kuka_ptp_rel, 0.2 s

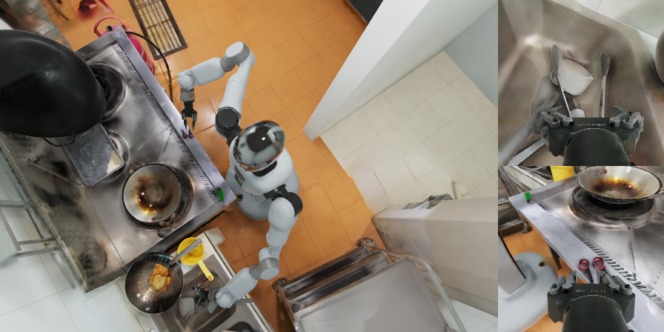R joints -149 45 83 100 30 13 -60, 144 -474 260, 46 50 -73, 74 -68 0, 39. L joints 32 -58 10 -30 -62 24 18, 681 365 52, 64 -25 -73, 5 -93 36, 100. Camera 146 160 1754, -11 -16 -98, -82 57 0

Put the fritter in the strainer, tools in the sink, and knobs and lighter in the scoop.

R: GRIP(37.5)
L: PTP_REL {A1 0.05, A2 0.06, A3 -0.02, A4 -0.14, A5 -0.03, A6 0.02, A7 -0.10}
L: GRIP(100.1)
